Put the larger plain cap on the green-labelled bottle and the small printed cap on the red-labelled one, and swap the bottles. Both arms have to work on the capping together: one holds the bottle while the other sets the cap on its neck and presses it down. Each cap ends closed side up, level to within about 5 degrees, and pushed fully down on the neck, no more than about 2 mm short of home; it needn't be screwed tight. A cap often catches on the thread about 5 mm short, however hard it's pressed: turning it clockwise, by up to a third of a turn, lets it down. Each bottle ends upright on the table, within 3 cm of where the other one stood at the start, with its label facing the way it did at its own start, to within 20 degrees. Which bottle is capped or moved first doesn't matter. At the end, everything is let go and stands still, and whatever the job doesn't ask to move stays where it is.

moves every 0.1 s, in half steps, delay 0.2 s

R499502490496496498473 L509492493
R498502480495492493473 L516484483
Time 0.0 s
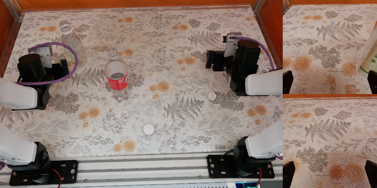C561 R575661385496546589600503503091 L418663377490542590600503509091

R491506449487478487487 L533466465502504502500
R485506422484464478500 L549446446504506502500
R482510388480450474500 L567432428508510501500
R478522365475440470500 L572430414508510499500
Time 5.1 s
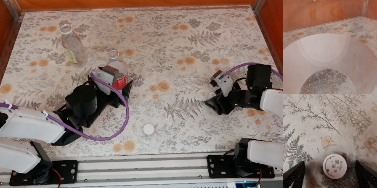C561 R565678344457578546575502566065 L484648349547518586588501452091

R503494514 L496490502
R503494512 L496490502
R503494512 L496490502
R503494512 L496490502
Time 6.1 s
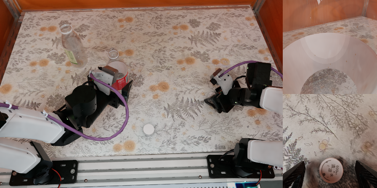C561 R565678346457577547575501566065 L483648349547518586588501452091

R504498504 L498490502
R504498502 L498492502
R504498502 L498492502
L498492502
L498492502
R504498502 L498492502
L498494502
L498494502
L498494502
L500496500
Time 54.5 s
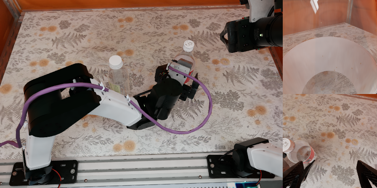C561 R560602349483572567597500524069 L536647355547516587588501452090

L496506500
L496506502
L498508500
L498506500
L496506500
L496508500
L498508500
L498506500
L498504500500500502491
L498500502500500500491
L498500502500500500482
L498500502500500500482
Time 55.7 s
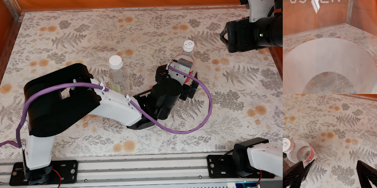C561 R560602349483572567597500524069 L536647355547516587588501452082

L498500500500500500482
L498502500500500500482
L498500500500500500482
L498500500500500500491
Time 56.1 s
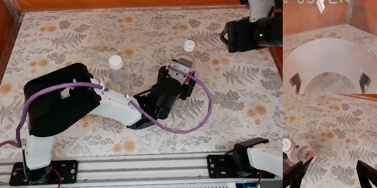C561 R560602349483572567597500524069 L536647355547516587588501452069

L498488500500500500491
L498474500500500500491
L481438508
L464404517500498500490
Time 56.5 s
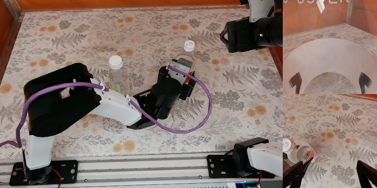C561 R560602349483572567597500524069 L536647355547516587588501452069

L439364535500496500490
L424344545502494498490
L407360554500494504490
L397388553497496510490
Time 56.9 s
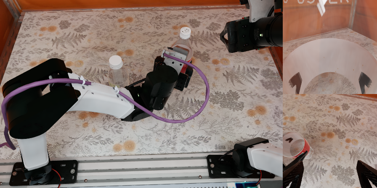C561 R560602349483572567597500524069 L529630361545513588589498455069

L381430551495498514490
L371456548495498514490
L362480542495498512490
L356502535493498511490
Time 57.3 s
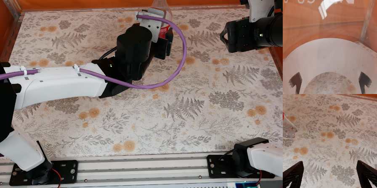C561 R560602349483572567597500524069 L513613372540511591592497460069

L355522529493498511490
L357526527493498509490
L362538519493498507490
L366544516495496506490
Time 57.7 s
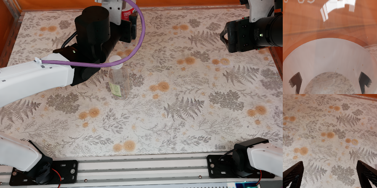C561 R560602349483572567597500524069 L483611383531513594595498469069

L373562508498494504490
L381570505502494502490
L389576502506494501490
L395576502510492499490
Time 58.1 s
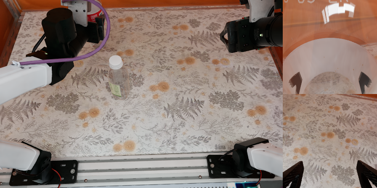C561 R560602349483572567597500524069 L461621388523519595597499477069

L417580506512496499490
L433586506510498499490
L464564503512504499490
L484542501516506499490
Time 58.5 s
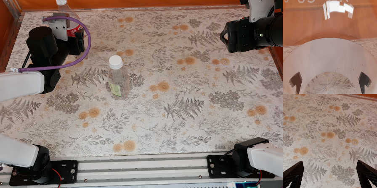C561 R560602349483572567597500524069 L441638390514522597599499486069

L502518496518508502490
L507512493516506501490
L505512488508504503490
L505512486
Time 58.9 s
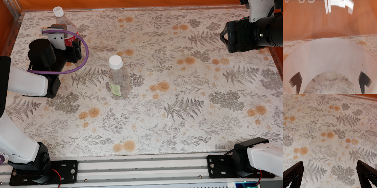C561 R560602349483572567597500524069 L438647392515517597599499485069

L503508486
L503504486
L503506486
L503506486
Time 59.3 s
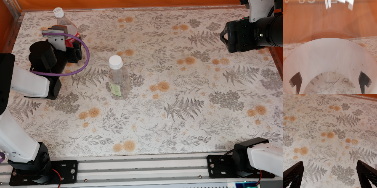C561 R560602349483572567597500524069 L438647392516515598599499484069

L503506486
L503506486
L503506486
L503506486
L503506488
L503506492
L502506496
L502506498
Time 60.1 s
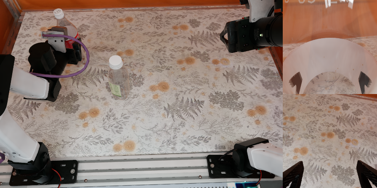C561 R560602349483572567597500524069 L438647390516514598599500484069

L500504498
L500504498
L500506500
L500504500
L500504500
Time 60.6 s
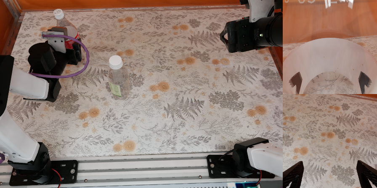C561 R560602349483572567597500524069 L438647390516515598599500484069

L500504500
L500504500
L500504500
L502504500
L502502500498500500524
L500500500498500498524
L498498500498500498516
L498490502
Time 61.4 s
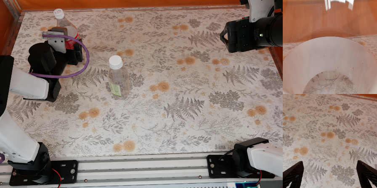C561 R560602349483572567597500524069 L438648390516516597599500484083

L500482496
L497476490
L493462469506498501500
L490452455
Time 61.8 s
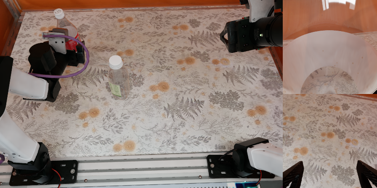C561 R560602349483572567597500524069 L438648389517519597599500483090

L488442439
L484442432
L484460436498496500500
L485478446496496500500
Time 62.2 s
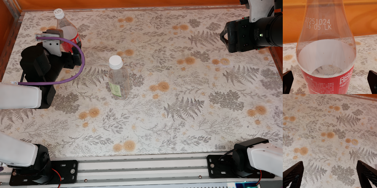C561 R560602349483572567597500524069 L437639379517514598599500483090

L489482469498496500500
L489478487502496500500
L490474499504496500500
L491470505508496499500
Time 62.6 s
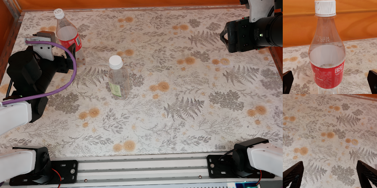C561 R560602349483572567597500524069 L436633372516513598599501483090

L491470507508496499500
L491472509508496499500
L491472509508496499500
L491470509508496499500
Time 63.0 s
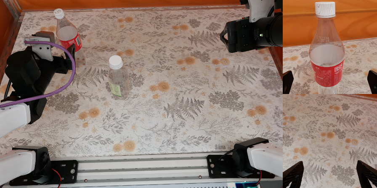C561 R560602349483572567597500524069 L436633371516514598599501483090

L491470509508496499500
L491470509510496499500
L491470511510496499500
L491468511510496499500
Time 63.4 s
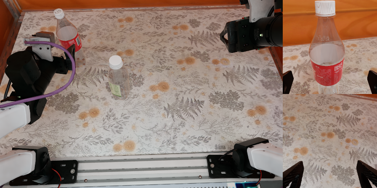C561 R560602349483572567597500524069 L436633371516514598599501483090

L491468511510496499500
L491470511510496499500
L491470511510496499500
L491470511510496499500
L491468511510496499500
L493468511510496499500
L493470509510496499500
L495470510510496499500
L495470510510496499500
L495470510510496499500
L495470510510496499500
L495470510510496499500
L495470510510498499500
L495474508508498499500
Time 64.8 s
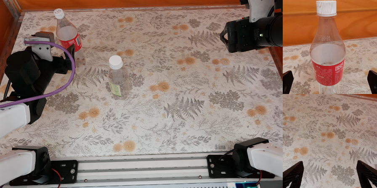C561 R560602349483572567597500524069 L436633371516514598599501484090

L495484506
